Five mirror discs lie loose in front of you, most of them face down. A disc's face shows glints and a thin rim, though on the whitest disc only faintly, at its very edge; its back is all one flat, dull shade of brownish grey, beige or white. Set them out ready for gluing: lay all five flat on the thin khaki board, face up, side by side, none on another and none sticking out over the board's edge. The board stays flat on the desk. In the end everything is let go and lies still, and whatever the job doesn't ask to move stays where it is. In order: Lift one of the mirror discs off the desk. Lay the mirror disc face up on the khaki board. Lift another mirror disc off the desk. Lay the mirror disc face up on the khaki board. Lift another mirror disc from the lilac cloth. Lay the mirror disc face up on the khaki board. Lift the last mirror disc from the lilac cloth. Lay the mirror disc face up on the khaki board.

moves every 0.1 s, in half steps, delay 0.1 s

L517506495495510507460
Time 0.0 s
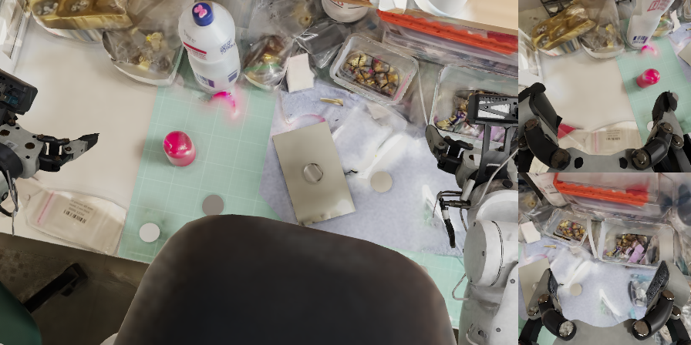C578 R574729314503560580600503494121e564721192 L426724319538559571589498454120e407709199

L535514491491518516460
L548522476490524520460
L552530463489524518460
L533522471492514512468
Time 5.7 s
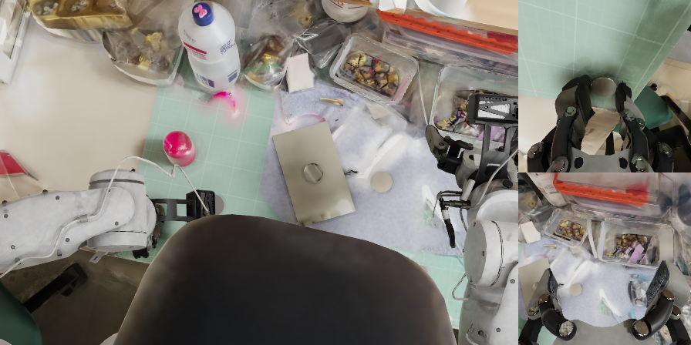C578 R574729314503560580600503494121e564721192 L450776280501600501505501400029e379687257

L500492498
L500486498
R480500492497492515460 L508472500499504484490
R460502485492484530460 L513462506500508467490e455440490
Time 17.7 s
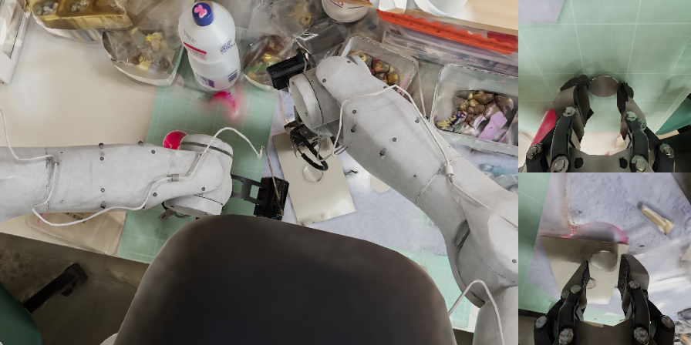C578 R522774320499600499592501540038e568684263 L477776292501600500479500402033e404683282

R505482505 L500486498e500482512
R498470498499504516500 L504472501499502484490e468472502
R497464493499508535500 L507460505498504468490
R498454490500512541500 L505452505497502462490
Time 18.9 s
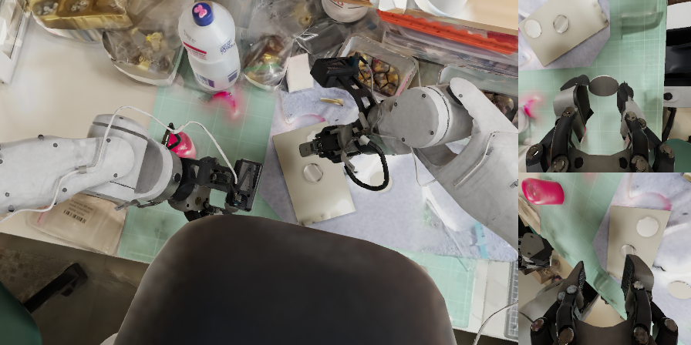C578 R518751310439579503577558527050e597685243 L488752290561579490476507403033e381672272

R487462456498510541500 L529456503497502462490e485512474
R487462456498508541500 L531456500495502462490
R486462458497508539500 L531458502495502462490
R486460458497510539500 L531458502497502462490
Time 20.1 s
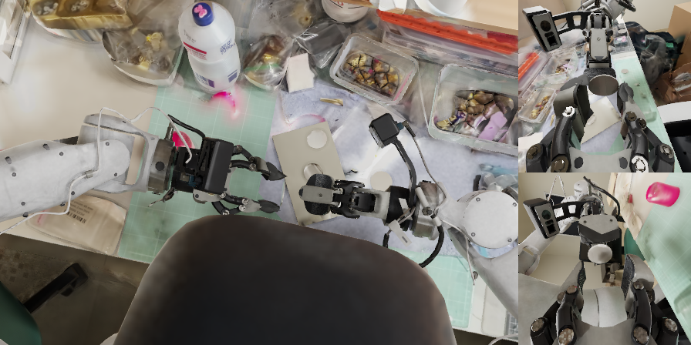C578 R511725289402506518509598519050e607692213 L506725289598505480479517404033e383682267

R498502498497504507500 L503500504499500494490e506516491
L501498504
L501496504
hold
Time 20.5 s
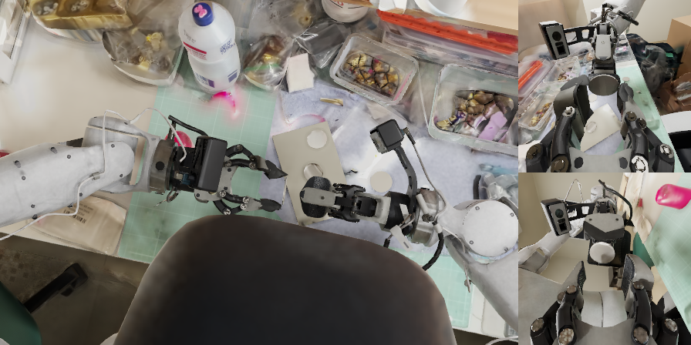C578 R510725288402500520503598518050e606694211 L506724289598499480480517403033e385685266

hold
R488498502
R476498503
R472498501
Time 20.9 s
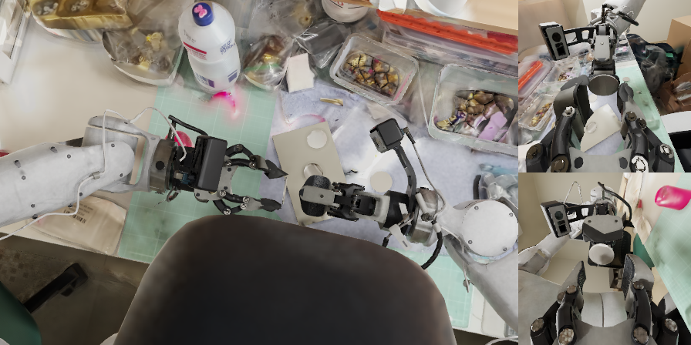C578 R509725289402500521504598517050e606695212 L506724289598499480480517404033e385685266

R474498501
R480498502
R486498501
R492498502500498500470
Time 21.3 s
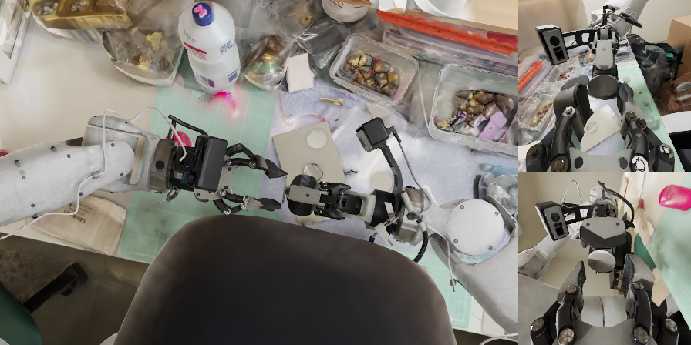C578 R505724289402500521503598517050e605696213 L506724289598499480480517404033e385685267

R496498501500498500470
R498500500500500500480
R500502500500500500487
R498502500500500500487
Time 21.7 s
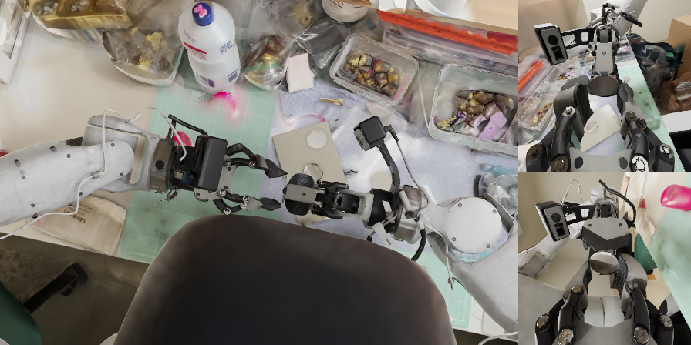C578 R504724289402499520503598518034e604696213 L506724289598500480480517404033e385685267

R498502500500500500487
L500500498500500500519
L500500498500500500519
R502500500 L494500501500500500514
R506498499 L489504504
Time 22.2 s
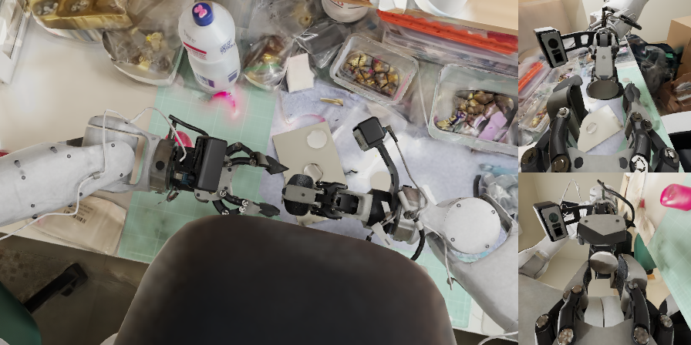C578 R504724289402499520503598518034e605696213 L506723289598499479480517404050e385685266

R518504499499496484490 L477510507
R530510496500492467490 L469516508
R535516499503492461490 L467522508
R535524501503492463490 L469526508
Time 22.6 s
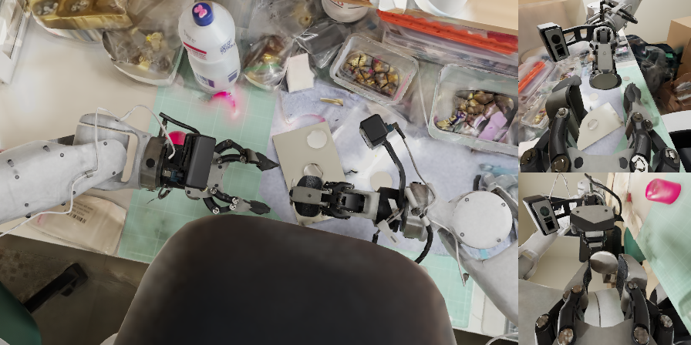C578 R508727289403515517517597517034e607693214 L502724290598498479480518404050e384684266

R533530502503490461490 L473526505
R532534506503490461490 L474526505
R526534507503490463490 L478524504
R524536506501490461490 L478522504
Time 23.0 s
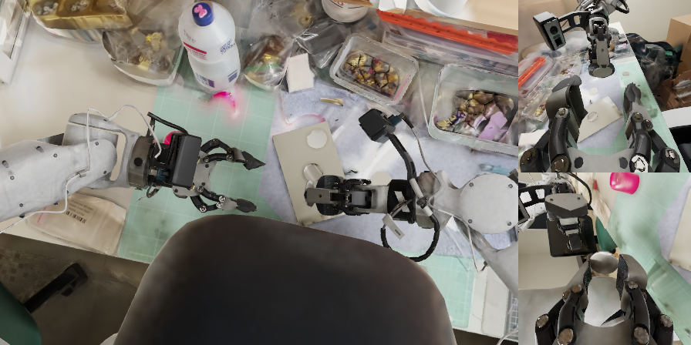C578 R515735289410542512543588519034e610688216 L498727291598498479480518404050e383684265

R519536504501490461490 L482520503
R518534507503490463490e490504524 L482520503
R518538507501490463490e487506527 L484518503
R516536507501490463490 L486516501
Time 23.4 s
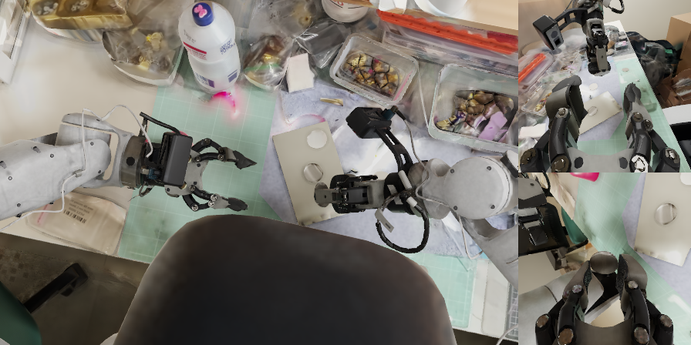C578 R520744290425566506565572523034e609687222 L494730292598498480480518404050e383684265

R516538507501490461490 L488514500
R516540507501490461490 L486514501502500502500
R513542506501490461490 L490512502
R513542506501490461490 L494510501
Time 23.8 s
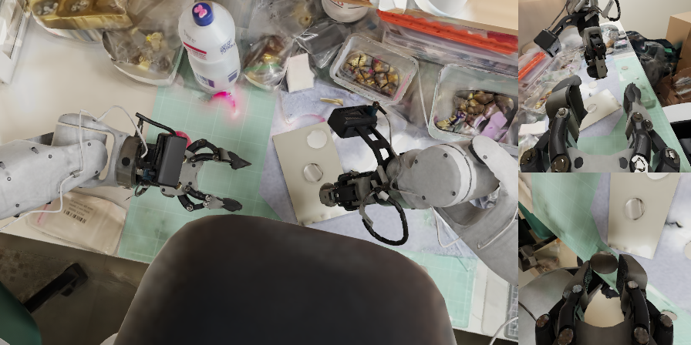C578 R525754292449586502583548528034e605687230 L492732292598498479480519404050e383684265

R511542504501490463490 L496508501
R511544506501490463490 L498506498
R511546504499490462490 L498506500
R509544504498490460490 L498504500
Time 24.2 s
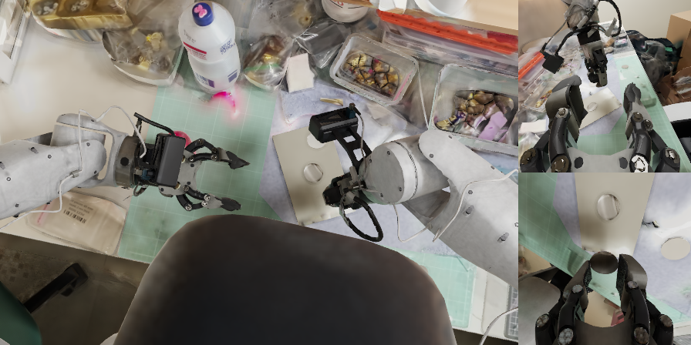C578 R528762293471596500591527533034e599687238 L492732292598499479480519404050e383684265

R507544503500490459490
R504544501501490461490
R502536500500492478490
R500526500499496494490
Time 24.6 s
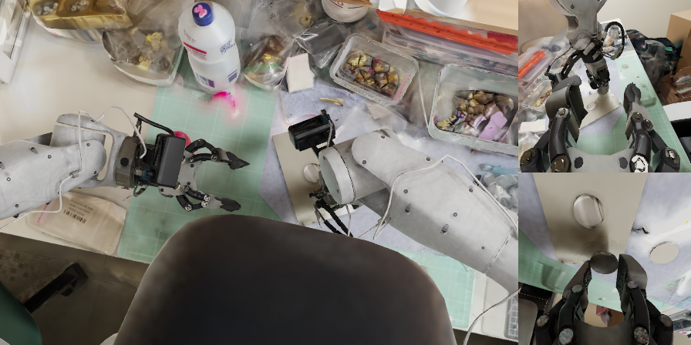C578 R529771293498600499592502539034e591687248 L492732292598499479480519404050e383684265

R504516501e498490509
R502512498e500486510
R502504502500500498514
R500500500500500500510
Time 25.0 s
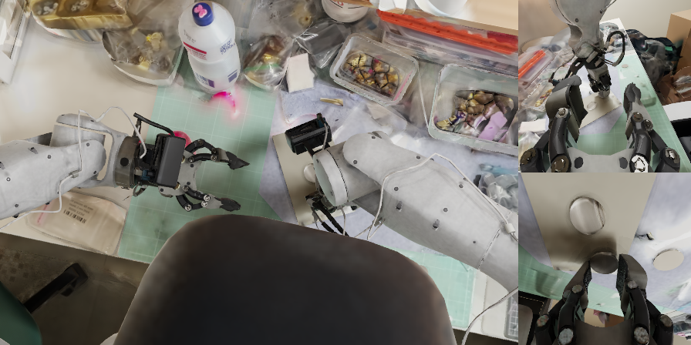C578 R530774294499600499592501539035e589686250 L492732292598499479480519404050e383684265

R500490498500500500507
R500482500
R504474501500506500500
R507468503500510500500e514472508
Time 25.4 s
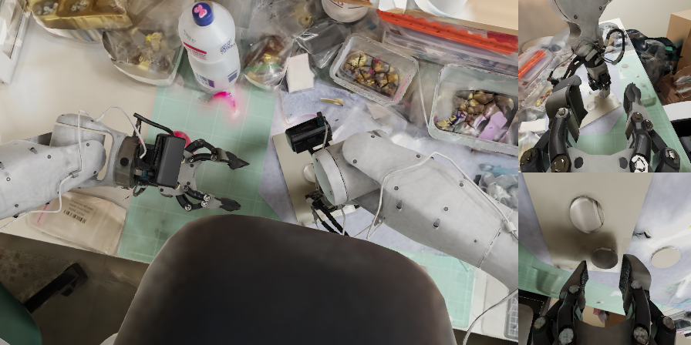C578 R530772294500600499593501538043e590684251 L492732292598499479480519404050e383684265

R511466506500512500500e516468507
R518468511500510500500
R524476510500512500507
R526480509500512500507
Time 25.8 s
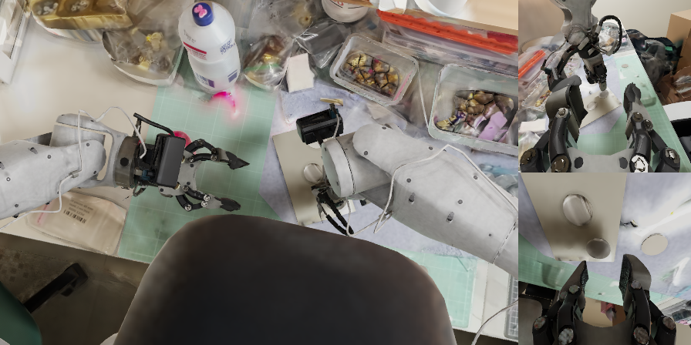C578 R532767295500600499595501531044e592681251 L492732292598499479480519404050e383684265

R529486511500512502505
R531488512500512502500
R531492512500508500500e516480497
R531494512e512476500
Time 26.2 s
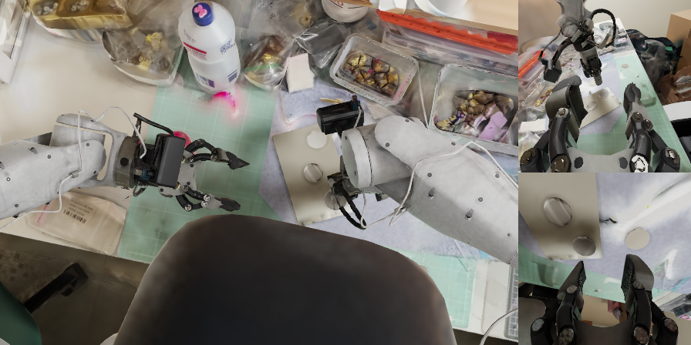C578 R538764297499600499597502523050e596679249 L492732292598499479480519404050e383684265

R535498514
R535500512
R528500509
R518500507
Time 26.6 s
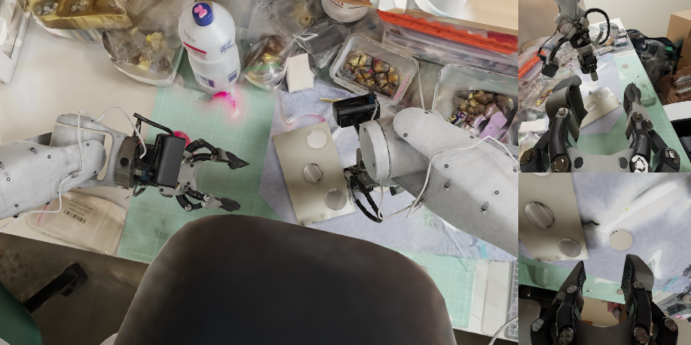C578 R544764299499600499597501523050e597676249 L492732292598499479480519404050e383684265

R515500505
R513498506
R516498507e504484501
R513498506e505484503
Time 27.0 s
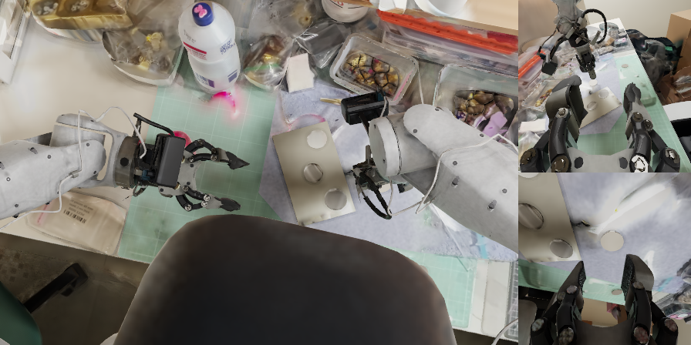C578 R547764300499600499597501523050e598675248 L492732292598499479480519404050e383684265

R515500505
R513500504
R509500502
R507498503
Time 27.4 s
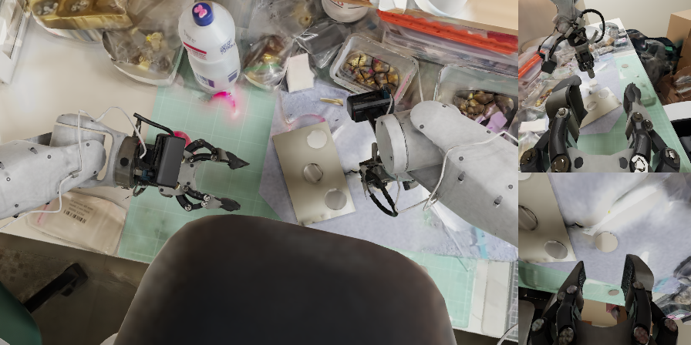C578 R549764301500600499597501523050e599674248 L492732292598499479480519404050e383684265

hold
hold
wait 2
R500514500
R500530500
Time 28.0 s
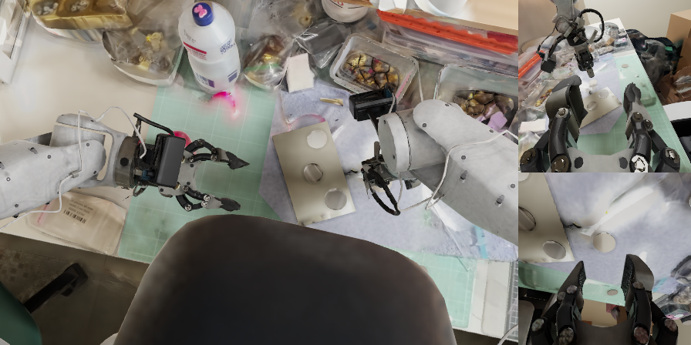C578 R550765301499600499597501523050e599674248 L492732292598499479480519404050e383684265

R497540496
R497542496
R497536496
R499532496
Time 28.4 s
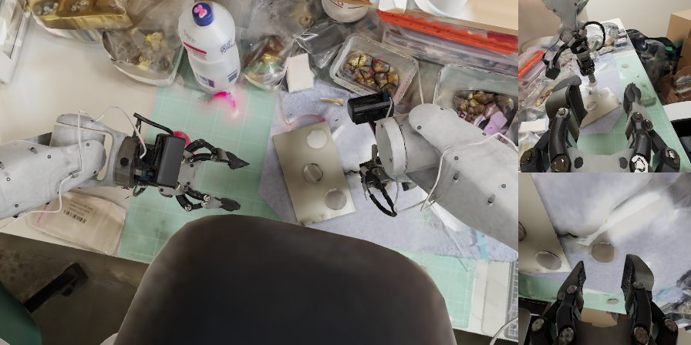C578 R550771302499600499597501522050e597677248 L492732292598499479480519404050e383684265

R499524496
R500518498
R498510498500500500469
R498506498500500500469
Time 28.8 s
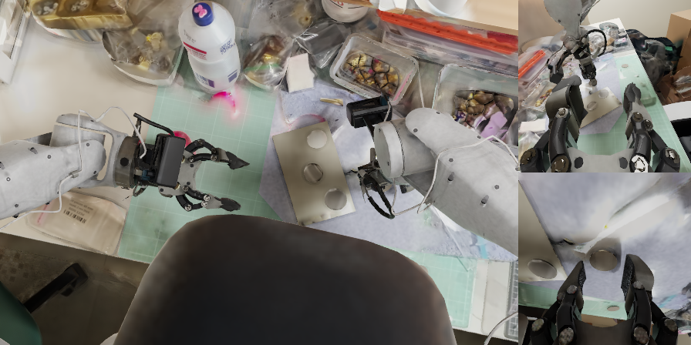C578 R550775301499600499597501522045e596678249 L492732292598499479480519404050e383684265

R498502498500500500480
R498502498500500500488
R498500498500500500488
R498498498500500500488
R498490498
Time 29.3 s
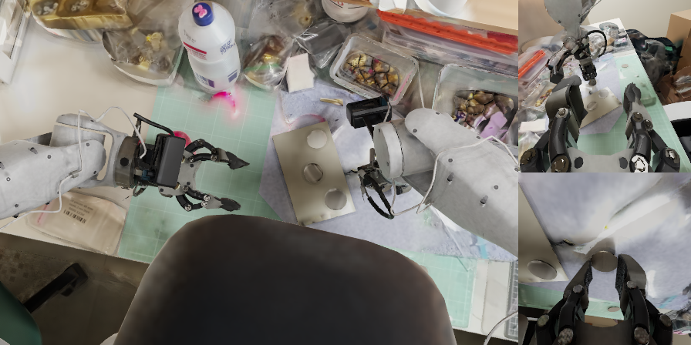C578 R550775301499600499598501522032e597678248 L492732292598499479480519404050e383684265

R498484500
R496470501501502516490
R492462500503504534490
R485450499504506540490
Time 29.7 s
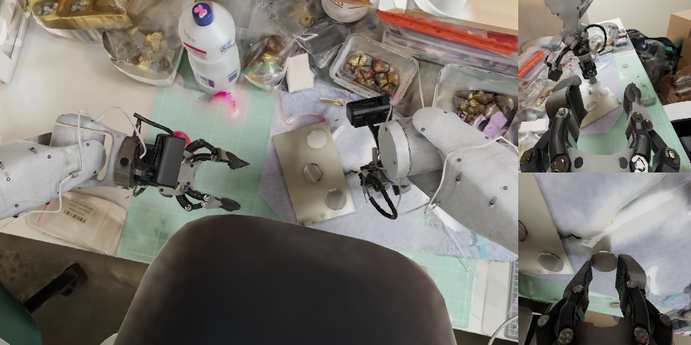C578 R548772301491600499597509522032e599678246 L492732292598499479480519404050e383684265

R476444492503506538490
R464442493506506540490
R462446491504506540490e527510450
R458450486504506540490e521514453
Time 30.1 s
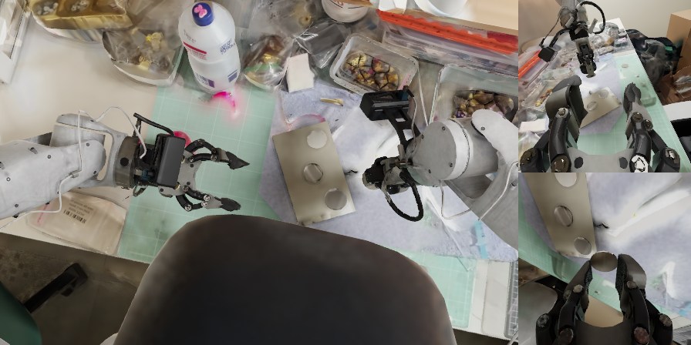C578 R543761300464593503592535519032e606677237 L492732292598499479480519404050e383684265

R454452484504506540490
R452454485501506538490
R452456485501506538490
R450458485504506540490
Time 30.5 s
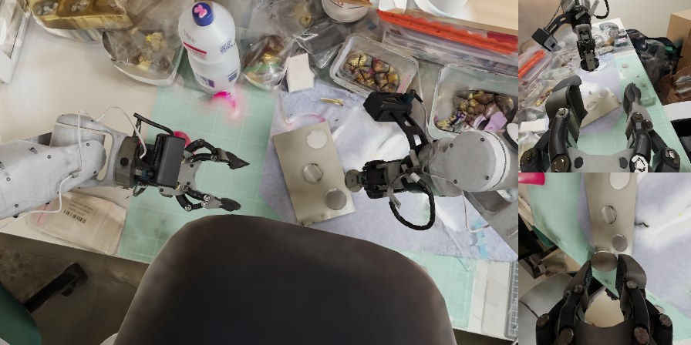C578 R533751297439579506579559516032e610679229 L492732292598499479480519404050e383684265

R450460483504506540490
R449460481503506538490
R450458483501504538490
R452458483501504538490 L514496497
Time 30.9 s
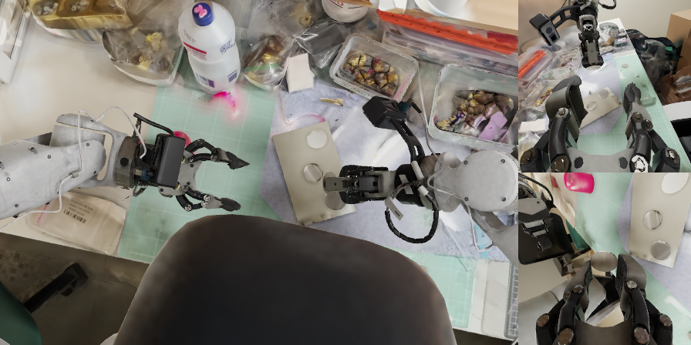C578 R522743294420558511559579515032e611681223 L492732292598499479480519404050e383684265

R452458485503506538490e495528473 L527490493
R456460484503506538490e493528475 L535480491
R460462485501504535490 L531476494
R471472489501502524490 L522478496
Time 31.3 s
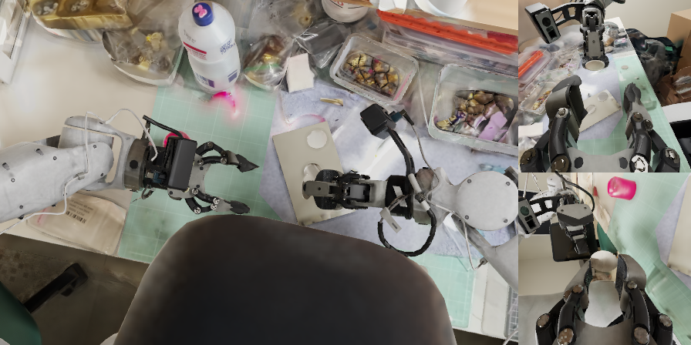C578 R512733291407532515534593515032e610686219 L497731291598500480480518404050e383684265

R472466491501504528490 L522474496
R467458490503506536490 L524470495
R476466490501506538490 L520468498
R487474494501504538490 L514470497
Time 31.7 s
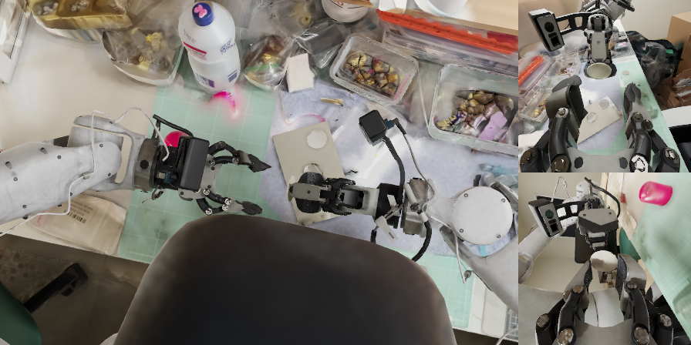C578 R506725289402509519512598517032e609689217 L501726290598500480480518404050e383684266

R496490501500504522490 L508482498
R498500500499502506490 L504490499
L502496502
L502496502
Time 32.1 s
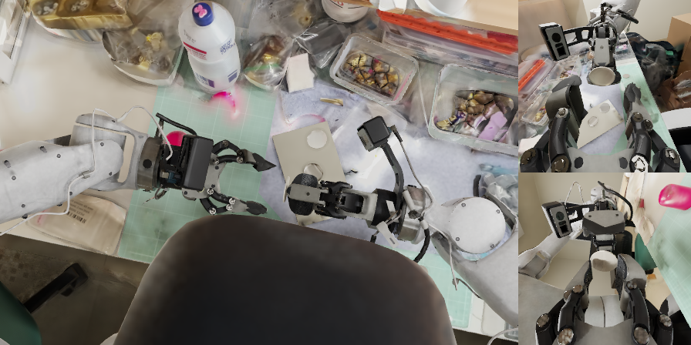C578 R506724289402499520503599516032e607692216 L502724290598500480480519404050e383684266

L502496502
L500496500
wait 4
L511500502
L523500502
L528498499
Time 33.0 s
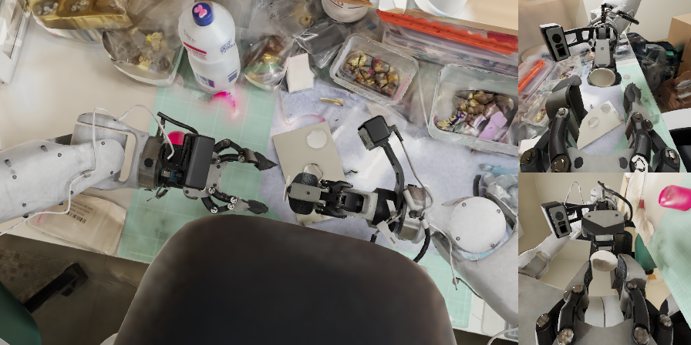C578 R506724289402499521503599517032e607692216 L503724290598500480480518404050e384684266

L524498499
L516500501
L512500500
L506500501498498500469
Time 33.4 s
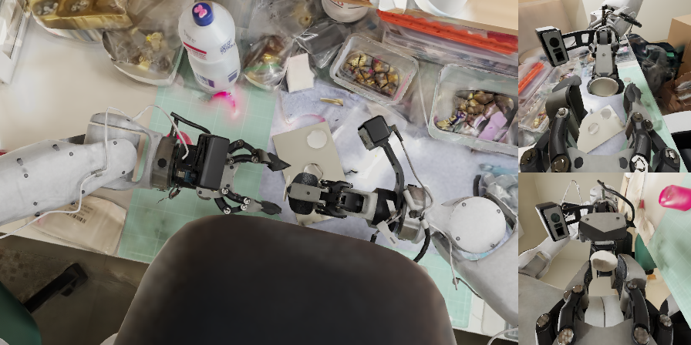C578 R506724289402499521503599517032e607692216 L507724290598499479480518404050e386686267

L504500499498498500469
L502500498500500500479
L500500500500500500487
L502500500500500500487
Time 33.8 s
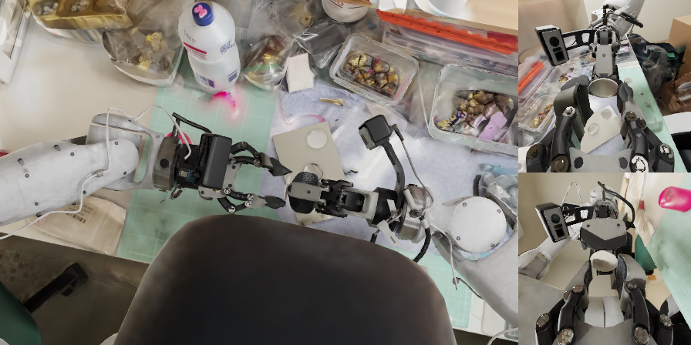C578 R506724290402499521503599517032e607692216 L507724290598500480480518404032e386686267

L502500500500500500487
R500500498500498500519
R500500498500498500519
R506500499500500500515 L498500500
R512500500 L494500501
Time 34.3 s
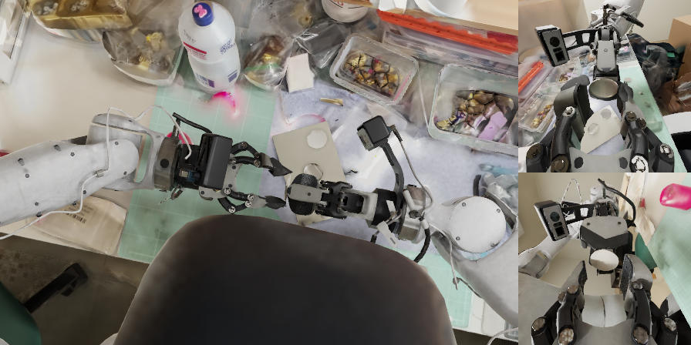C578 R506724289402499520502599517049e608691216 L508724290598500480480517404032e385685267

R524504495499498486500 L485506509502500512490
R531508492499496472500 L477514517503498528490
R548510487499496465494 L485524529505496534490
R559514478500496467494 L495532536506498531490
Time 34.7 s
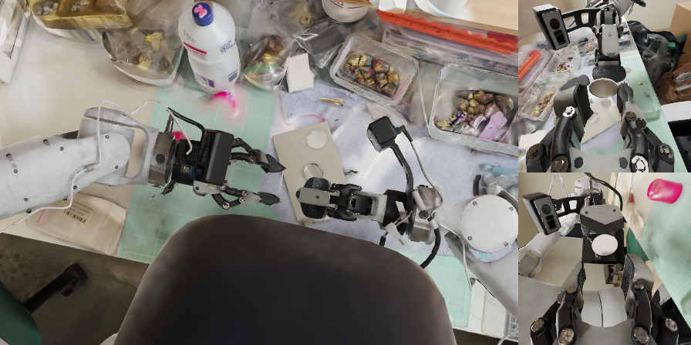C578 R511726287402512518515598515049e610687214 L505727292597512481479516403032e384683268

R564522475499496465500 L503538538506498531490
R564526473499496465500 L510540539504498532490
R564526473498496468500 L515540536504498532490
R564528471497496466500 L515544536504498532490
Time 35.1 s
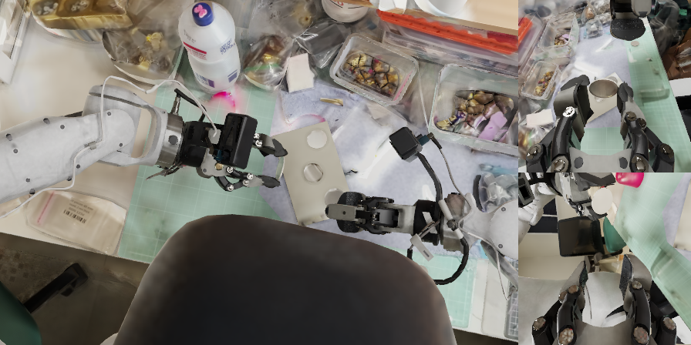C578 R523731282407535515537592515044e616678209 L506735300592535484478514404032e386681271

R562530472497496466500 L516544531504498532490
R559530470497496466500 L516544531505498534490
R560532472497496466500 L515542526505498534490
R560532472498496468500 L515538524504498532490
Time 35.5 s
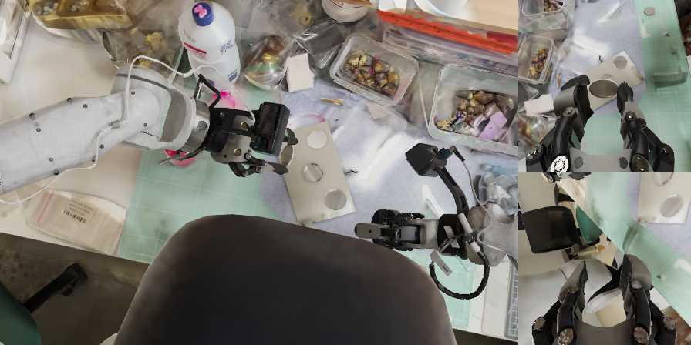C578 R535738276418557511558580515044e618671204 L509744307581557487477511403032e393681277

R558534472498496468500 L512536520504498532490
R555536471497496466500 L512534520504498532490
R550532474497494466500 L509532517504498532490
R544530477498494468500 L509530515504498532490
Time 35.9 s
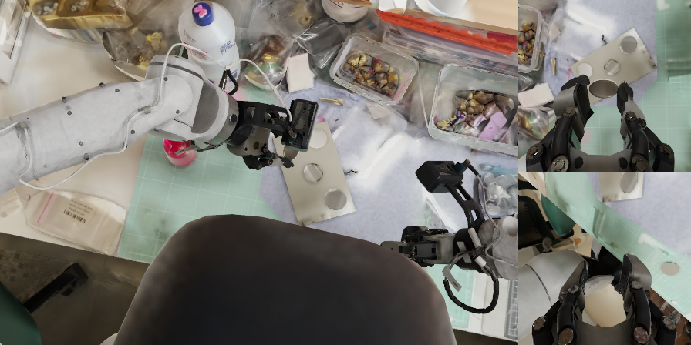C578 R547745270434575508575564516044e620667200 L511752310566575490476508403032e402681283

R539528482498496468500 L507526513505498534490
R535528481498496468500 L506524511505498534490e556506516
R529526484498496468500 L506522509504498532490e558508513
R528524484498496468500 L507520505504498532490
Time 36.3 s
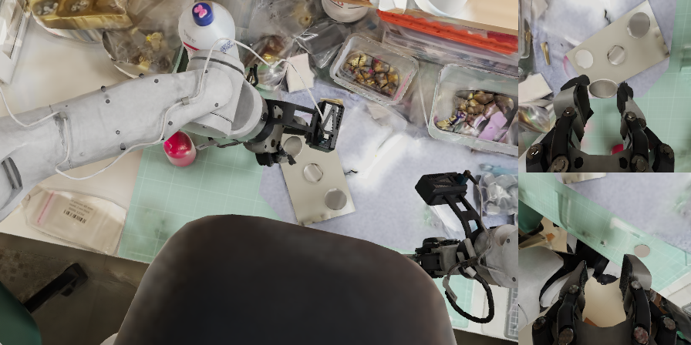C578 R556752266457590504589542517044e620667200 L512758313543590494477504403032e415681287

R522522488498494468500 L505518505504498532490
R518520488498494468500e492528514 L503516504504498532490
R513520491498494468500e492532520 L499516506505498534490
R508520490498496470500 L501514504505498534490
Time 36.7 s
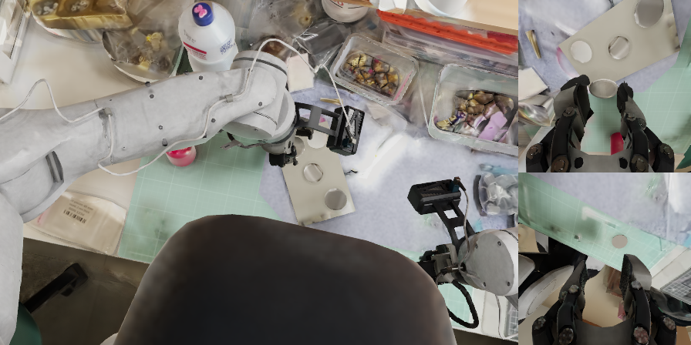C578 R561756264477597502596522520044e619670203 L512761313524597496477502403032e426681289

R507518493498494470500 L501514504505498534490
R507516495498494468500 L498512502505498534490
R500510498499496482500 L500508502504498520490
R496508499 L502504502
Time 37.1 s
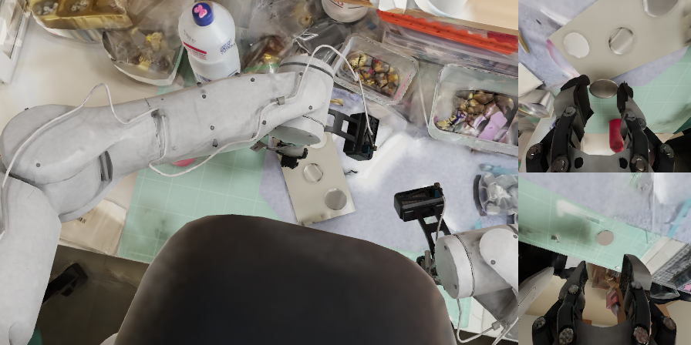C578 R563760262499600500597501523044e617675208 L512764314502600499478500402032e439679290

R506510499 L496502503e502480510
R506510499 L496500503e500476512
R506512497 L495500507
R506512499 L498502502
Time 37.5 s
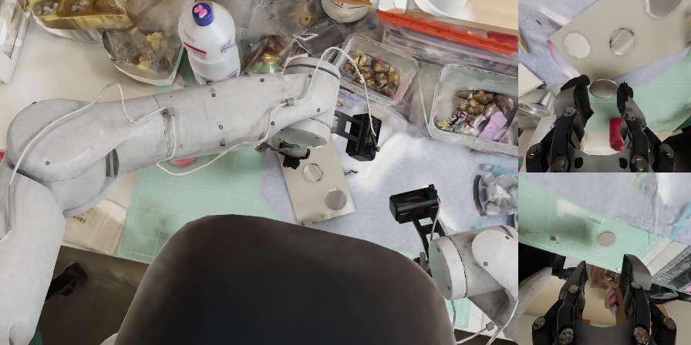C578 R563761262499600500597501523044e617676209 L512764314500600500479500402032e441677291

R506510499
R504510499e502492508
R504510499e502492510 Le502476510
R507506503 Le502478510
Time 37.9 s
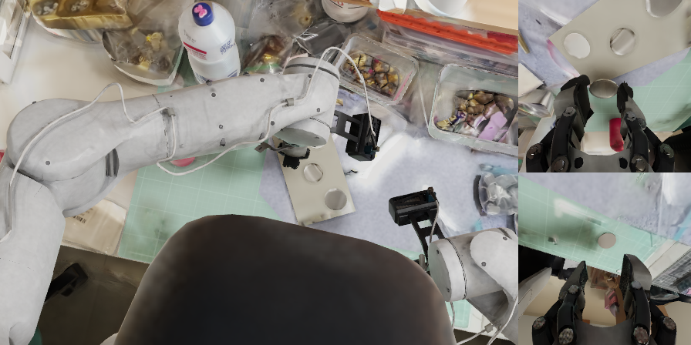C578 R563764261499600500597501524044e617676210 L512764313501600499479499402032e441676291

R505502503 L497498505
hold
L503500495
hold
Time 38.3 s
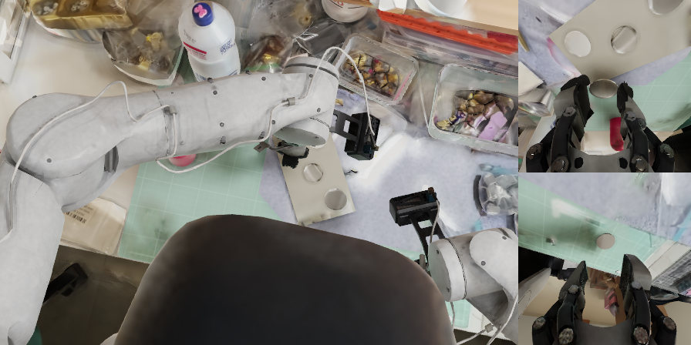C578 R564764261499600500597501524044e617675210 L511764314500600500479500402032e441675292

hold
hold
hold
hold
